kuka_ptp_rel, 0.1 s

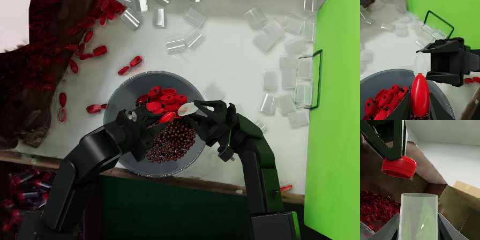R joints -50 5 21 -32 24 23 -64, 647 -52 218, 41 80 45, 56 -61 56, 38. L joints 57 -14 -35 63 61 -25 -59, 620 17 265, 38 -76 -53, -81 -55 20, 18. Camera 563 -22 1298, 6 0 -100, -2 -100 0

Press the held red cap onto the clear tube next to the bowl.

R: GRIP(31.3)
L: PTP_REL {A1 0.39, A2 0.24, A3 -0.25, A4 -0.73, A5 0.01, A6 -0.45, A7 0.08}
L: GRIP(3.4)
